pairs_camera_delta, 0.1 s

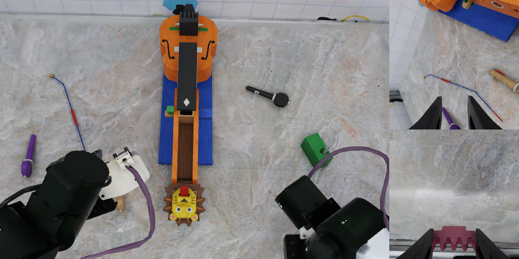R 196 242 755, -2 47 88, 100 0 3, 37. L -157 51 697, 10 -40 91, 43 84 33, 22. Camera 841, 2 -47 -88

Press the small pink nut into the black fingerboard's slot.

R: position x=+1 y=-1 z=-2 rotation rx=+0.1 ry=+0.1 rz=-0.1 grip=-37 | L: position x=+0 y=+0 z=+0 grip=-1
